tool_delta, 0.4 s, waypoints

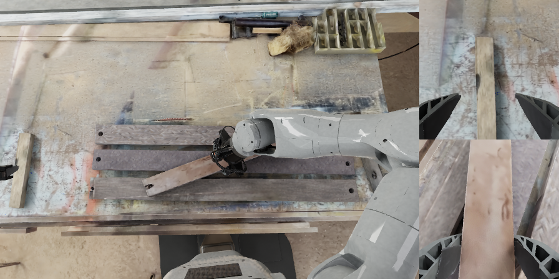R 12 870 141, -39 91 -14, -35 -1 94, 59. L -668 810 112, 0 94 34, 100 1 -2, 78. Camera 911, -3 97 24, 100 3 0

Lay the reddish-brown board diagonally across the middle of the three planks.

R497498506500500501480 L498494501500501498501
